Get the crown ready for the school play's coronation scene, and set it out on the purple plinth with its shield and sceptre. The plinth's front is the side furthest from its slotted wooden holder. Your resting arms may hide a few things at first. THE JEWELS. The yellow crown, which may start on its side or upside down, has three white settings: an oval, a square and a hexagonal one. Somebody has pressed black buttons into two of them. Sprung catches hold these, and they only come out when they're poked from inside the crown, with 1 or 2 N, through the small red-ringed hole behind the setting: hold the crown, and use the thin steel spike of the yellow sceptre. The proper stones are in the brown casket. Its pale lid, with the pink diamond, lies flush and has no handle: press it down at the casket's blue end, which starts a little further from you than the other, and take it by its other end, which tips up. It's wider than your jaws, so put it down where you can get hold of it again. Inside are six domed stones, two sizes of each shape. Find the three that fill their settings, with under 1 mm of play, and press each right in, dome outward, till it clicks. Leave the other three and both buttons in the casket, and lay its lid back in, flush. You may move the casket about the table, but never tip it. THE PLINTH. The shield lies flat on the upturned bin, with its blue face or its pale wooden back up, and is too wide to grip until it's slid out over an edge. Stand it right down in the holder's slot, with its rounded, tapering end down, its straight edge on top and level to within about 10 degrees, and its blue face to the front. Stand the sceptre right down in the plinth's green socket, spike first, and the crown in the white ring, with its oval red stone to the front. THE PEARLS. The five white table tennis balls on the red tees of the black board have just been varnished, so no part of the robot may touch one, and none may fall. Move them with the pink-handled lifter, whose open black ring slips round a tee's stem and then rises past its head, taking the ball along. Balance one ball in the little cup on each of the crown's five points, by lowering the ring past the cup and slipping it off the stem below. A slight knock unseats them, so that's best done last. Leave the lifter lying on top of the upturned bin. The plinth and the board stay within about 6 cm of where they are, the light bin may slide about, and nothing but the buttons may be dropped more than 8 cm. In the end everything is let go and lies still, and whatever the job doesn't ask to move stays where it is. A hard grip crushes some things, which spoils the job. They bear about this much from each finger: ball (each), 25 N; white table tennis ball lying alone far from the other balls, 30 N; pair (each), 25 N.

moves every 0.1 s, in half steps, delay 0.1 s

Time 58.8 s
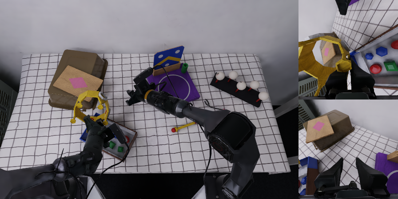C566 R486689343448567553573502568033 L456684307491567574543570442005

R567528478506480452500 L498512495498504505496
R568528476504478453500 L498512495498502505496
R569528474499478453500 L498512495498502505496
R570528472496478454500 L498510495
R569528468496478454500 L499506497
